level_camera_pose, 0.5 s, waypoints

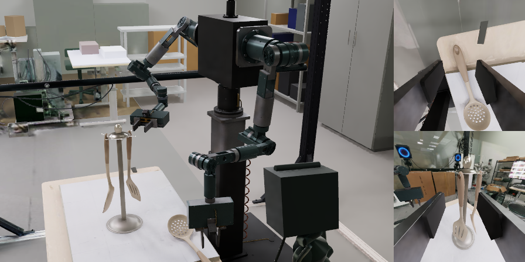R -233 611 1705, -26 7 -96, -96 0 26, 43. L 45 871 1275, 1 100 -6, -98 0 -18, 44. Base. Camera 978, 0 34 94, 100 0 0
R442653676474507404404500526043 L511718569501600494402500482044 B500500500

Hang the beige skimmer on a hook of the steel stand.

R442653676475507404403499525044 L510723572498600503411500454043
